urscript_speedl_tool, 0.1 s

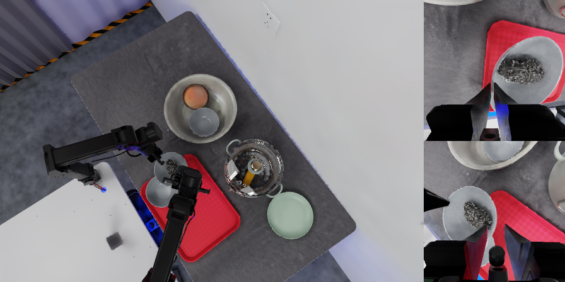R -107 1084 95, -9 88 46, 94 23 -26, 25. L -229 1134 184, 29 94 -19, 65 -34 -68, 4. Camera 1300, -1 98 22, 100 1 0

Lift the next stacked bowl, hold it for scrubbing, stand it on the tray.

speedl(in_tool([0.001, -0.005, -0.004, 0.00, 0.00, 0.00]), a=5) # right
rq_move(180) # right
speedl(in_tool([-0.003, -0.005, 0.003, 0.02, 0.00, 0.00]), a=5) # left
rq_move(255) # left
